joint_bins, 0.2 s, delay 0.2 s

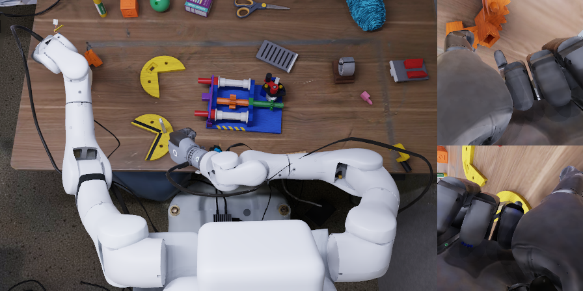R joints -13 -29 -88 -124 -88 7 58, 372 130 65, 64 -28 -71, -41 -91 -1, 72, tips -66 -128 232, -65 -212 231, -25 -142 130, -7 -151 124, 12 -154 121. L joints 20 31 10 -69 66 44 -57, 639 505 112, -6 -24 -97, 35 90 -24, 36, tips -55 142 227, -55 188 228, -20 146 129, -1 148 123, 18 153 118. Camera -14 54 1279, 29 -1 -96, -2 -100 0

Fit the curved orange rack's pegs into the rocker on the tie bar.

128 128 128 128 128 128 128 198 128 128 128 128 128 128 128 128 128 128 128 128 128 128 128 119 125 131 142 129 128 131 105 128 128 128 128 128 128 128 128 128 128 128 128 128 128 128
